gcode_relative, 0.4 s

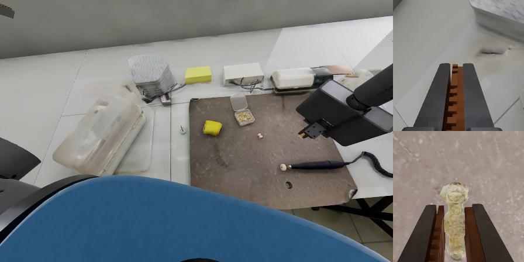R 377 -241 99, 0 1 -100, 63 78 0, 8. L 372 481 365, 65 0 -76, -40 -85 -33, 0. Base. Head 15 66. Camera 146 17 486, 39 15 -91, 24 -97 -6

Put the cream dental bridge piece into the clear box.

T1 G91 G1 X1.6 Y1.8 Z3.0 A0.0 B0.0 C0.0 S2.4
